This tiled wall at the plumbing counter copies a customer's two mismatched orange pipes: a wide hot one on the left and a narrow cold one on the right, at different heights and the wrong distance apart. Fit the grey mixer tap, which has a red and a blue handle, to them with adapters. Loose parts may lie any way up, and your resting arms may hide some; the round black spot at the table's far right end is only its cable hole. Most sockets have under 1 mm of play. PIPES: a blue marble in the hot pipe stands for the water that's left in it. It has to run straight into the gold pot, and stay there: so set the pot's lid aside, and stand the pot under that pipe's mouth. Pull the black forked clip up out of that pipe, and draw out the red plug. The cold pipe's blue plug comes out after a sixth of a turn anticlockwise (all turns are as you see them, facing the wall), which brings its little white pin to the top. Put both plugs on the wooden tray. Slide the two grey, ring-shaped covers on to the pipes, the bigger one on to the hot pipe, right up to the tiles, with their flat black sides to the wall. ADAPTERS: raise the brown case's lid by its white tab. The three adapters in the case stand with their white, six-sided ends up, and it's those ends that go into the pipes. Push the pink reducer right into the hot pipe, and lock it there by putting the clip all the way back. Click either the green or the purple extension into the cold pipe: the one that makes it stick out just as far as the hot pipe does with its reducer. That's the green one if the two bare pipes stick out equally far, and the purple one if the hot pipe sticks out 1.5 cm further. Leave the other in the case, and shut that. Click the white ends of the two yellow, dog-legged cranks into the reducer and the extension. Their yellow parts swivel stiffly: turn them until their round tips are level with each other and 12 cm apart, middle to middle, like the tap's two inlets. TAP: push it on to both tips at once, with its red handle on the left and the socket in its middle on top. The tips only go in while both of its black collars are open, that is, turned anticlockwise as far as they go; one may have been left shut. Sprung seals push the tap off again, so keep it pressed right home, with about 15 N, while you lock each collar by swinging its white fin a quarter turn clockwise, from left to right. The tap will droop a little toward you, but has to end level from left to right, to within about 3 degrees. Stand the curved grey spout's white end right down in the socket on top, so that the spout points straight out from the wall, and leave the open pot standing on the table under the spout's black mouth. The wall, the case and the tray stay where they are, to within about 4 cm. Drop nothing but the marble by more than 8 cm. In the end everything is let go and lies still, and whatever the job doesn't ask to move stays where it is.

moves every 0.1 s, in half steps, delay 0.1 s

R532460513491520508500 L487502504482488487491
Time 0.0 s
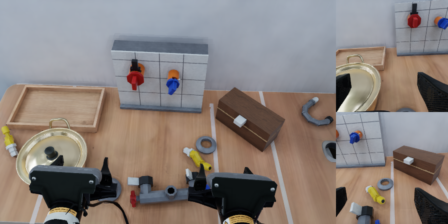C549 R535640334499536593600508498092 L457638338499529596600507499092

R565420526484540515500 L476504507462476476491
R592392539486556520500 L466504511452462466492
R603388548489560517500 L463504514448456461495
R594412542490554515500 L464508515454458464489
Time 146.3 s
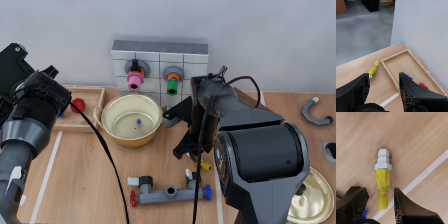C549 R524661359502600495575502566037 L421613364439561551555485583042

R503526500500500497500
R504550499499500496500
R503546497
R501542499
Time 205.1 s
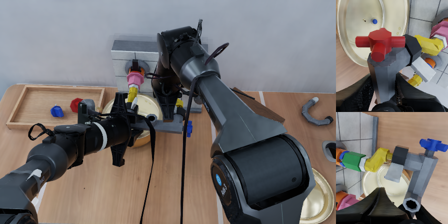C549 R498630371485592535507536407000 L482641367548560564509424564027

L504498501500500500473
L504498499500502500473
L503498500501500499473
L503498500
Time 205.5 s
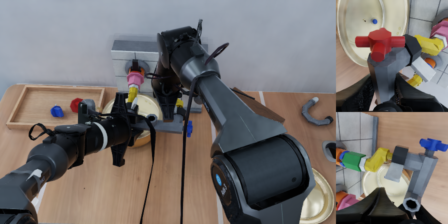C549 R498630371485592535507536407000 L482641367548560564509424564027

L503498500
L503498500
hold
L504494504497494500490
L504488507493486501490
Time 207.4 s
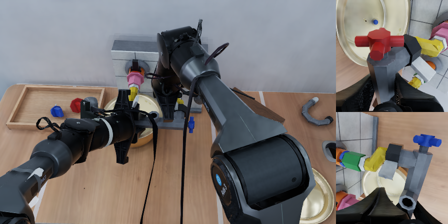C549 R498630371485592535507536407000 L483640368544563564507427568027

L467442549520480500490
L467440549520480500490
L466440548520480500490
L467440549520480500490
L467442549520480500490
L467440549520480500490
R497520500500502500500 L467440549520480500490
R496538501501506501500 L467442549520480500490
R494542506501508501500 L467440549520480500490
R496536510504506501500 L466440548520480500490
R496520510 L467440549520480500490
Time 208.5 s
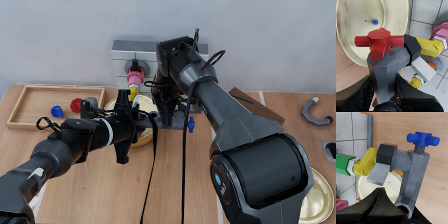C549 R498636370486593535505536407000 L483640368544563564507427568027

R499508507 L467440549520480500490
R511494506 L467440549520480500490
R524486502 L466440548520480500490
R534480500 L467440549520480500490
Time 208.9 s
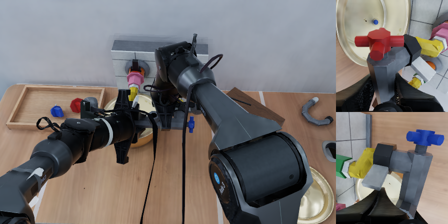C549 R498638371486592535505536407000 L483640368544563564507427568027

R538474496 L467442549520480500490
R544476493 L464440549520480500490
R550478493 L464442549520480500490
R551484495 L464442549520480500490
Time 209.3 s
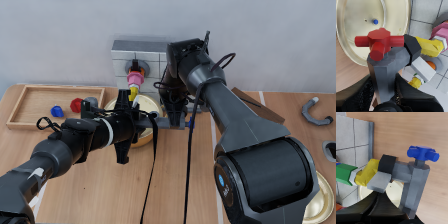C549 R504635371485592536505537407000 L483640368544563564507427568027

R550490493 L464440549520480500490
R547498493 L464442549520480500490
R540502495 L464442549520480500490
R535504496500502497500 L464440549520480500490
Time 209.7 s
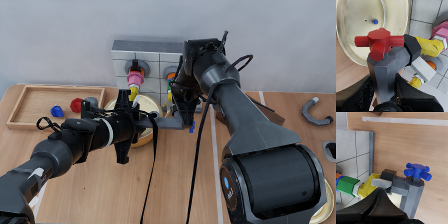C549 R510635370485592535505537407000 L484640368544563564507427568027

R528502497 L464440549520480500490
R524504499 L464440549520480500490
R524506499 L464440549518480499490
R525510500 L464442549518480499490
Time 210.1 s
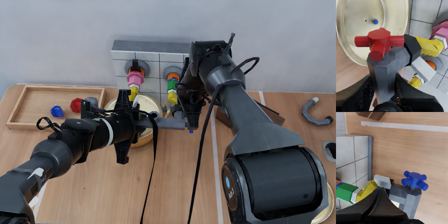C549 R512636370485593535505536407000 L484640368544563564507427568027

R525510500 L464440549518480499490
R523508500 L464440549518480499490
R516504499 L464440549518480499490
R516504499 L464440549518480499490
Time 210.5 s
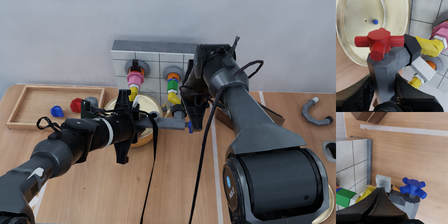C549 R514637370485592536505537407000 L483640368544563564508427568027

R516504499 L464440549518478499490
R516504499 L464440549520478497490
R516504499 L464440549520480497490
R516504499 L464442549520480500490
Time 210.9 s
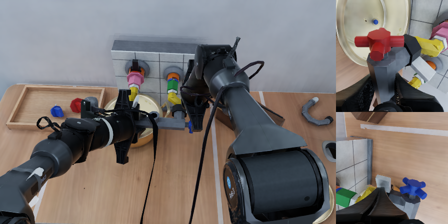C549 R514637370485592536505537407000 L484640368544563564508427568027

R513504499 L464440549518480499490
R510504499 L464440549518478499490
R507506499 L464442549518478499490
R506506497 L464440549518478499490
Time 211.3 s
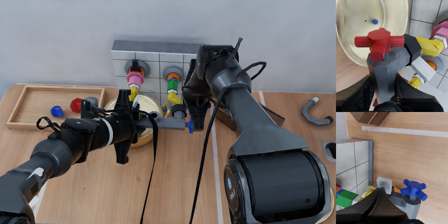C549 R515637370485592537504538407000 L484640368544563564508427568027

R506504497 L464440549520480500490
R503486494 L471452539516482499490
R499468490 L477464531513486499490
R528458495503494497514 L483474522509490497490
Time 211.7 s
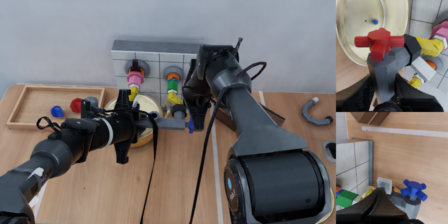C549 R515637370486592536505537407000 L484640368544563564508427568027

R552452502507486499506 L490486515506492497490
R586466519516476496500 L496496507501496499490
R600480534524468496500 L501506499499500499490
R611490536528466492506 L500504500499498499515
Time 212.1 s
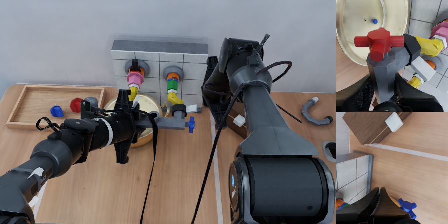C549 R531634370487592537514539409003 L484640368544563564507426567027

R618498538533468488507 L497502500499498499515
R607508558537462478508 L497502500499498499513
R594512579543454469500
R592514589546450458505 L490490490
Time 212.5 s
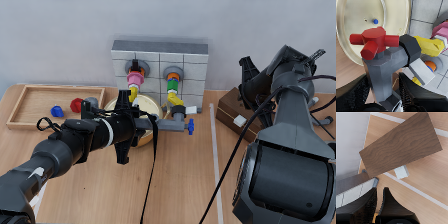C549 R553638376487586549537550421012 L484641368544563564507427568041

R600516590544454451500 L482480479
R612520577539460442506 L475470469
R622522565533468437500 L475468463
R628524548525474434505 L483478472
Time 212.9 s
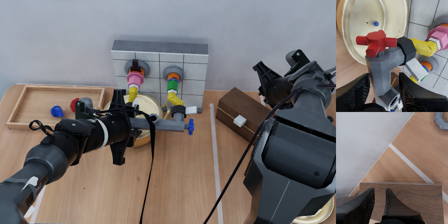C549 R573645388497578563568547445018 L480637365544563564506427568041

R631526537518478432500 L492490483
R624536538509478435507 L497494491
R617544545505478436506 L497494494
R613552546498478438509 L497494494
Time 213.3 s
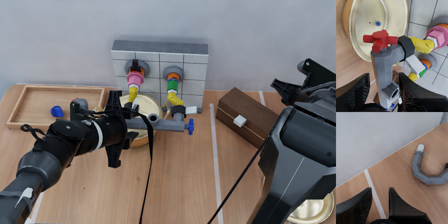C549 R594654392514573566588521458026 L480636364544563564506427568041

R614554542494478436507 L497494494
R577528533496488456500 L499496496
R542500526502494476500
R515478524507500490500
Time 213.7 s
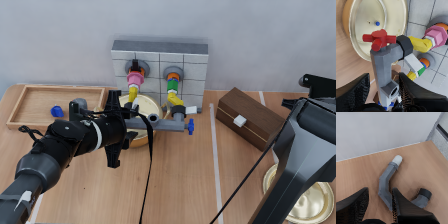C549 R608664395526572564594496467032 L479635363544563564506427568041

R505470526509500494500
R504472524509502497500
R503474523509502497500
R501480518507502499500
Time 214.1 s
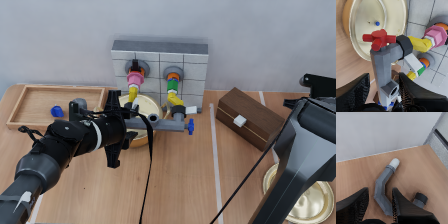C549 R610662396527570566594495467032 L479635363544563564506427568041

R500488511
R497492508
R496496504
hold
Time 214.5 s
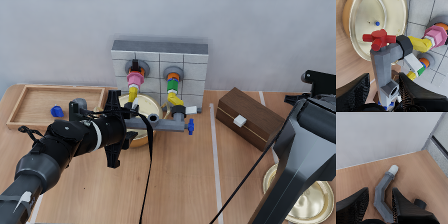C549 R609660398528569567594495466032 L479635363544563564506427568041

hold
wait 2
R500516503
R500532508497500500500
R500546511
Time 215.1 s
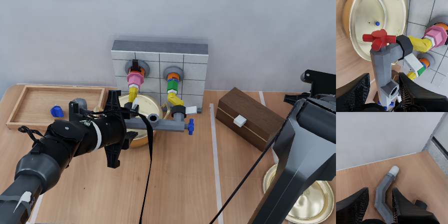C549 R610661398528569567594495466032 L479635363544563564506427568041

R498552513
R501542513499498501500
R504530513
R503518509
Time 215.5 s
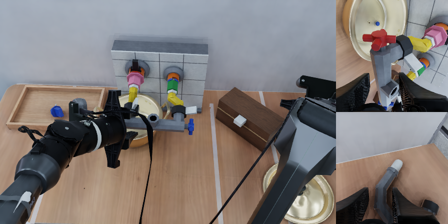C549 R610668400528570566594495466032 L479635363544563564506427568041

R501510504
R500506503499500501467
R499504501499500501467
R499504501499500501482
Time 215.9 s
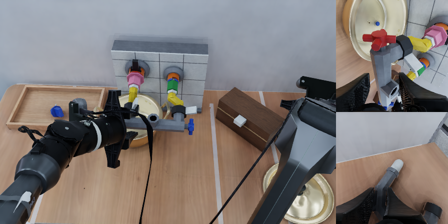C549 R610669401528570566594495465015 L479635363544563564506427568041

R497506500499498499486
R497506500499498499486
R497504500500498500486
R499504499
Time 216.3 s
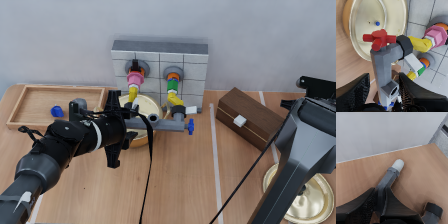C549 R610669401528570566594494466015 L479635363544563564506427568041

R499504499
R499504499
R499504499
R499486499
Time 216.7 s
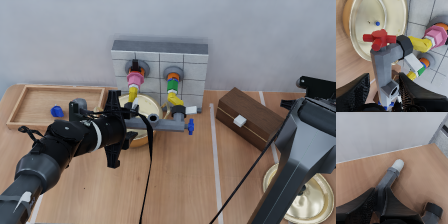C549 R610669401528570566594494466015 L479635363544563564506427568041

R499468499
R497452500
R499436501
R501440504
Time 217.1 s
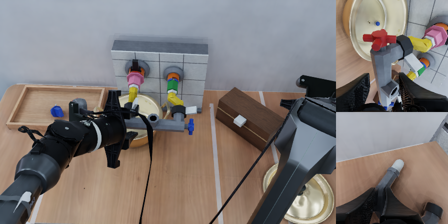C549 R609667400526572564594496467015 L479635363544563564506427568041

R504452504504500496490
R506464506504502496490
R506468506504502496490
R507468504506502494490
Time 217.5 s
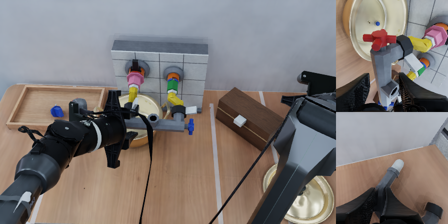C549 R609665400525573564594497467015 L479635363544563564506427568041

R508468506506500494490
R508472506506500494490
R506482503
R501492501
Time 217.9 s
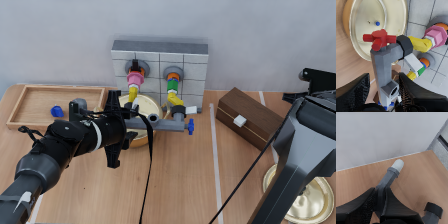C549 R609661401526571566594495467015 L479635363544563564506427568041

hold
hold
hold
hold
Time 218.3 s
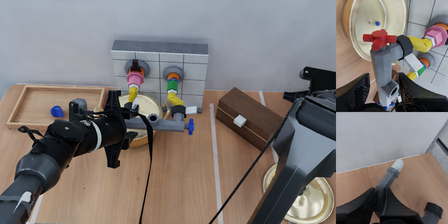C549 R610661401527570566594495467015 L479635363544563564506427568041

hold
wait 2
R453478498501494510490
R408452498503490520490
R371436500505484528490
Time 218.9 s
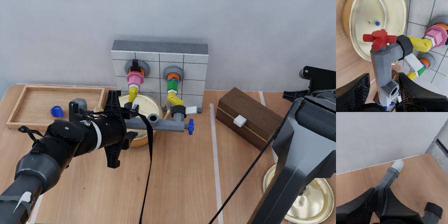C549 R606657400525569567594498467015 L479635363544563564506427568041

R354432500504480533490
R353436496504482535490
R357438492501486538490
R357442483498496552490
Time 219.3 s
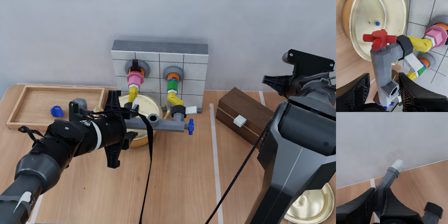C549 R583644402506569572596516476015 L479635363544563564506427568041

R356444479495504564490
R356448467488510573490
R358448458484514578490
R359452445477514576490
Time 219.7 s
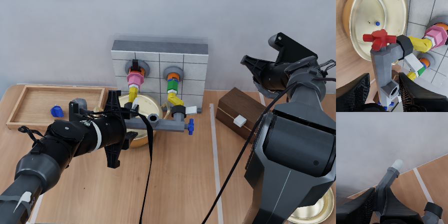C549 R560634398484568571582549471015 L479635363544563564506427568041

R362454436471516573490
R364458429465516570490
R366462424461516569490
R365468425458516569490
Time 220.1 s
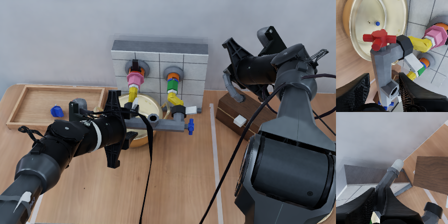C549 R536625388464567564554572455015 L479635363544563564506427568041

R362472428457518567490
R362474428454518567490
R362472425450520566490
R366472415446518565490
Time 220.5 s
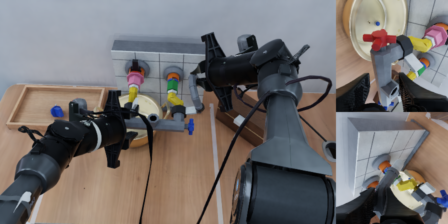C549 R513618376446564555521573435015 L479635363544563564506427568041

R371472408443518562490
R409502427454512545490
R444532451469506528490
R476536476481502513490
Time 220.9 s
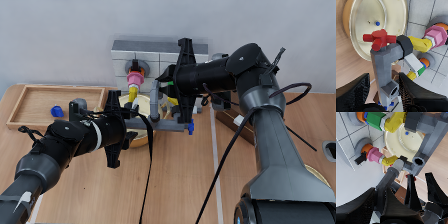C549 R495616363433560544498558419015 L479635363544563564506427568041

R490524490490502507490
R496508499
R497506500
R499506499
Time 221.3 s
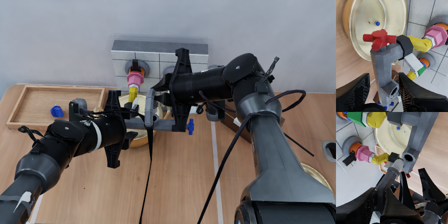C549 R494618362432560543496556417015 L479635363544563564506427568041

R497506497
R497506497
R499504499
hold
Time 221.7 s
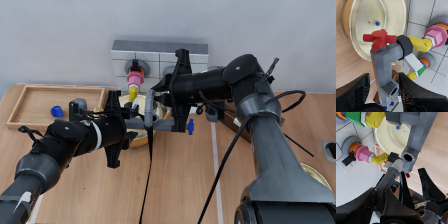C549 R494618362432559543495555417015 L479635363544563564506427568041

hold
R499506496500498500490
R499510490504498499490
R497512486507498499490
R499508487510498499490
R500502492510500499490
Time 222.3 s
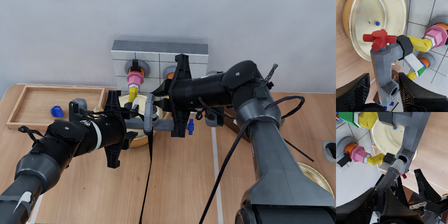C549 R494621360432559543496556417015 L479635363544563564506427568041

R500498497508500500490
R501496501
R501496501
R501496501
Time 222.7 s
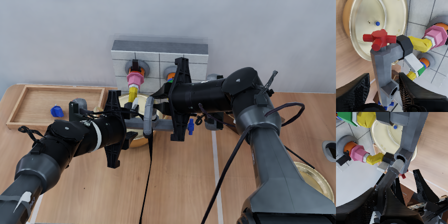C549 R493621359431558544495557418015 L479635363544563564506427568041

R501496501
hold
hold
hold
